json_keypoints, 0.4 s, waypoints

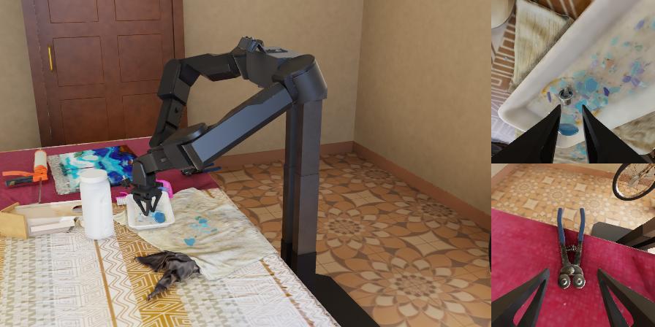R 331 -380 41, -67 -20 -71, -29 96 0, 74. L 559 -30 34, -2 2 -100, -76 -65 0, 32. Base. Camera 852 1621 805, -34 -87 -34, -93 36 0
{"right": {"points": [412.0, -355.9, 125.9, 344.9, -425.2, 40.5, 317.5, -335.6, 40.7]}, "left": {"points": [561.3, -31.6, 153.7, 539.5, -46.3, 33.8, 578.7, -12.8, 33.7]}, "base": [0.0, 0.0, 0.000]}

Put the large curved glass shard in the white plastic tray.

{"right": {"points": [411.7, -356.0, 126.5, 344.6, -425.8, 41.2, 317.3, -334.5, 41.1]}, "left": {"points": [548.1, 18.2, 173.7, 516.2, 0.7, 54.3, 575.2, 36.5, 53.2]}, "base": [0.0, 0.0, 0.001]}
